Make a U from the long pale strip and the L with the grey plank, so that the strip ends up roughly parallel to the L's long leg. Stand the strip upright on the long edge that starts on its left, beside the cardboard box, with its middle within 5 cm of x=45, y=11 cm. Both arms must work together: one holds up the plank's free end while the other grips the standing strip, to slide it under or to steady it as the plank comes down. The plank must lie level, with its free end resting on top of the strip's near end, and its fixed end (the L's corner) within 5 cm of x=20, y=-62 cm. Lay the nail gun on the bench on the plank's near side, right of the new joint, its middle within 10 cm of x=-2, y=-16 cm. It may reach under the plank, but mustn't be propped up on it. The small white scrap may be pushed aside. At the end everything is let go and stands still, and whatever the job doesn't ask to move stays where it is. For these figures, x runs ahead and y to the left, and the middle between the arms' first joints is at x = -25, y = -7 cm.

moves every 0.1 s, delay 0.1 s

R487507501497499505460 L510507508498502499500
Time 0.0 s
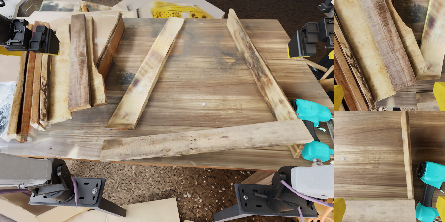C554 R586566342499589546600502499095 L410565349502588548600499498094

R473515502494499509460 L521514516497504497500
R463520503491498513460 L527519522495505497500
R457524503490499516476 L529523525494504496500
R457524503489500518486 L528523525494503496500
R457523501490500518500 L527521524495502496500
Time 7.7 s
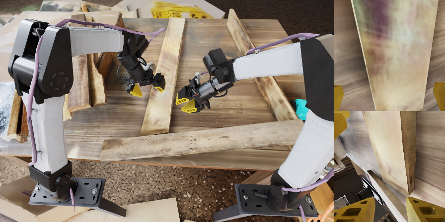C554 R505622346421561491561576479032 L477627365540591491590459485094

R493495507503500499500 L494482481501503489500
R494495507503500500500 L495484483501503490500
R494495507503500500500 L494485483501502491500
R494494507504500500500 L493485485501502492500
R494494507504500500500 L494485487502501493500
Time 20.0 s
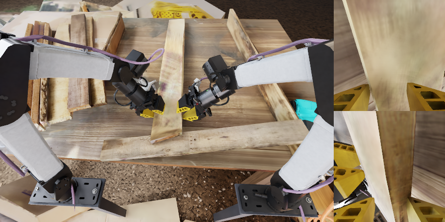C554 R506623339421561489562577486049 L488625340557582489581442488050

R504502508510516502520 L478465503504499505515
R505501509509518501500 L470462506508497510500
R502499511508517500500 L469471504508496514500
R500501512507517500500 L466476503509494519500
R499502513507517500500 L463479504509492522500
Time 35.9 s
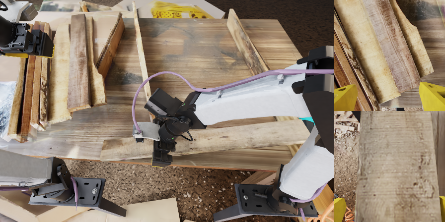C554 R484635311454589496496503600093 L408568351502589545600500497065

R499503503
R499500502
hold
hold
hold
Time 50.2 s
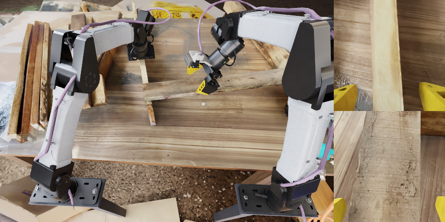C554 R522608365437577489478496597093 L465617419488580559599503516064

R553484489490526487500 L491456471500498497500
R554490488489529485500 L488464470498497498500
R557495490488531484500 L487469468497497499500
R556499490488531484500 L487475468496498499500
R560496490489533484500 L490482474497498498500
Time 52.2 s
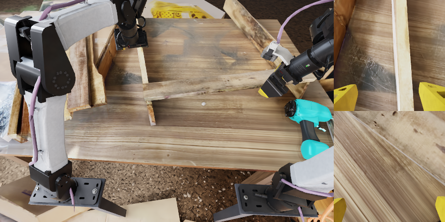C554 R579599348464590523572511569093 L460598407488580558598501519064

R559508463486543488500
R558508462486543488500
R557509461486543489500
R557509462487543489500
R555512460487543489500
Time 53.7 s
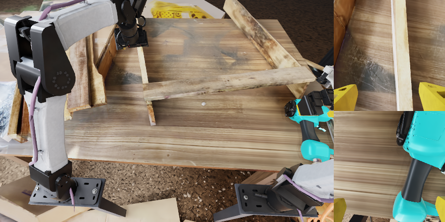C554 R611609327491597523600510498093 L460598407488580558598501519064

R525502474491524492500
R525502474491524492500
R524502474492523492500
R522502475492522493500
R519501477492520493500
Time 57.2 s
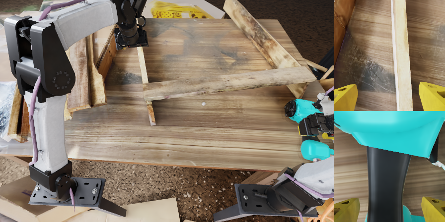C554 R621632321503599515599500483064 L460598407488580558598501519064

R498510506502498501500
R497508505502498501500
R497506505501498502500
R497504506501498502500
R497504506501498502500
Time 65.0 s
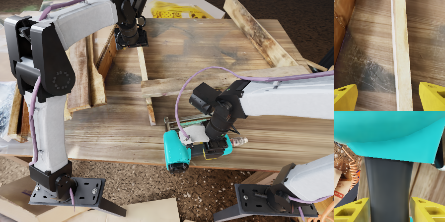C554 R526634309484598490484507598041 L460598407488580559598501519064

R497502522506503500490
R497504523506503500490
R497506522506503500490
R498508519506503500490
R499508517506503500490
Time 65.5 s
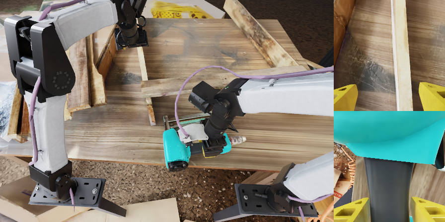C554 R525634311483598490483507598041 L460598407488580559598501519064

R499508517506504500490
R499507516506504499490
R500507515505504499490
R500507514505504499490
R500507514505504499490
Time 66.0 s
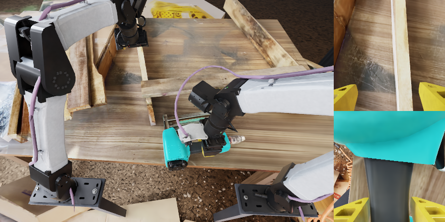C554 R525634311483598491483506598041 L460598407488580559598501519064

R500507514505504499490
R501507514505504499490
R500505509505504499534
R500503505505504499534
R503488505505504499529
R508472503503503498500
R510457502502502498500
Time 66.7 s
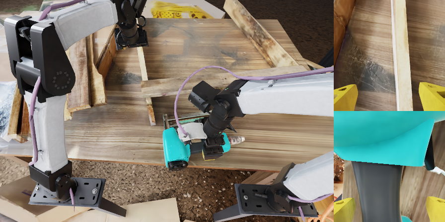C554 R525633313483598495485503599073 L460598407488580559598501519064

R510448504502502499500
R515442501
R523440497499502497500
R521457494498501496500
R517475493498501496500
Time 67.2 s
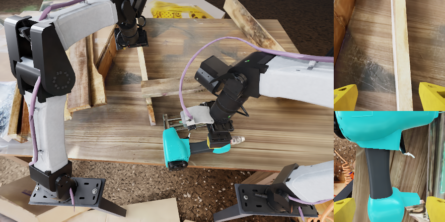C554 R526612316479598499486498599073 L460598407488580559598501519064

R513492491497500495500
R510496494498500496500
R507496498
R505496500
R504495501
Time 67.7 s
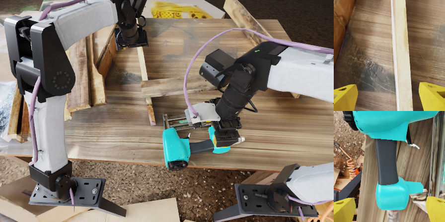C554 R529611313483598495485502599073 L460598407488580559598501519064

R502496502
R501496502
R501498502
R500498501
hold
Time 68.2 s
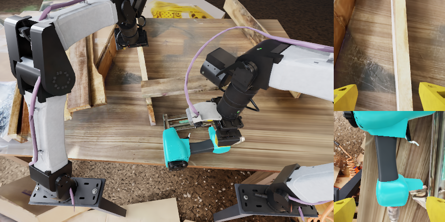C554 R530610314484599496486501599073 L460598407488580559598501519064

hold
hold
hold
hold
hold
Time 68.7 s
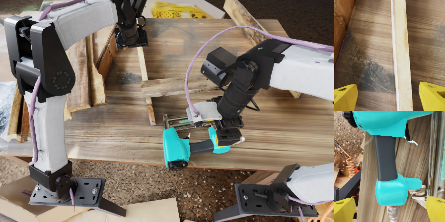C554 R530610314484599497486501599073 L460598407488580559598501519064

hold
hold
hold
hold
hold
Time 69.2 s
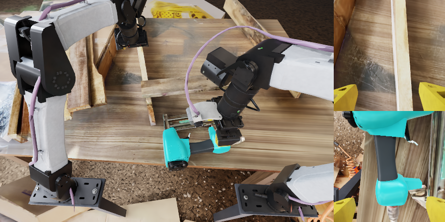C554 R530610314484599497486501599073 L460598407488580559598501519064

hold
hold
hold
hold
hold
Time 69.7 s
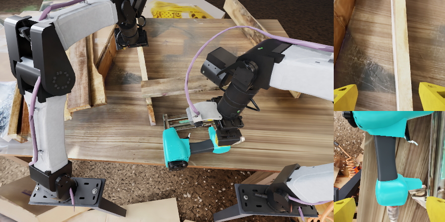C554 R530610314484599497486501599073 L460598407488580559598501519064

done
